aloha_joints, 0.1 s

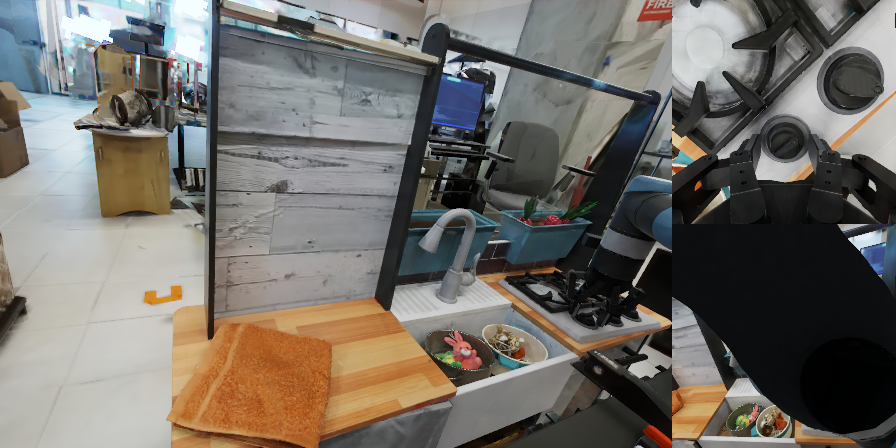R joints -219 -36 94 -148 -90 6, 594 -303 145, 0 0 -100, -71 -71 0, 44. Camera 268 480 504, 84 -39 -37, -36 -92 15
[-3.815, -0.629, 1.634, -2.576, -1.574, 0.111, 0.51]

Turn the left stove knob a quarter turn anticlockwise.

[-3.815, -0.629, 1.634, -2.576, -1.574, 0.111, 0.42]
